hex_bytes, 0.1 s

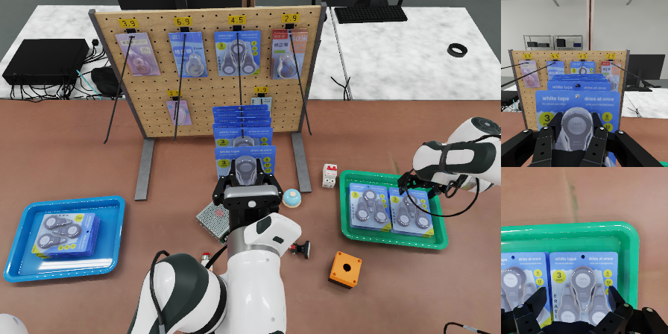R 540 934 504, -3 100 0, 99 3 -14, 89. L -9 572 377, -6 17 98, 100 0 6, 47. Camera 1010, 0 84 55, 100 0 0

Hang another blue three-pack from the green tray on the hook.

80180284F7F780181000080F7F9831800800800EAE
